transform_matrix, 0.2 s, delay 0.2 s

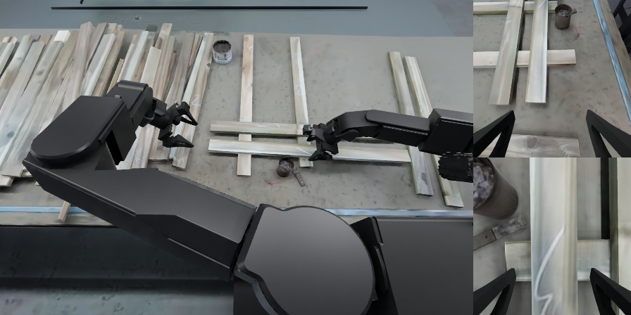R 393 15 41, 1 42 -91, 100 -6 -2, 80. L 379 427 160, -3 -71 -70, -100 5 -1, 80. Camera -3 277 752, 45 1 -89, 1 -100 -1
right matrix: 0.062 0.998 0.012 0.393 0.907 -0.062 0.416 0.015 0.416 -0.015 -0.909 0.041; gripper: 0.080
left matrix: -0.045 -0.999 -0.031 0.379 -0.703 0.053 -0.709 0.427 0.709 -0.010 -0.705 0.160; gripper: 0.080

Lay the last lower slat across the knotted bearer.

right matrix: 0.168 0.983 0.080 0.404 0.888 -0.186 0.421 -0.022 0.428 0.001 -0.904 0.091; gripper: 0.081
left matrix: -0.045 -0.999 -0.032 0.379 -0.703 0.054 -0.709 0.427 0.710 -0.009 -0.704 0.160; gripper: 0.081
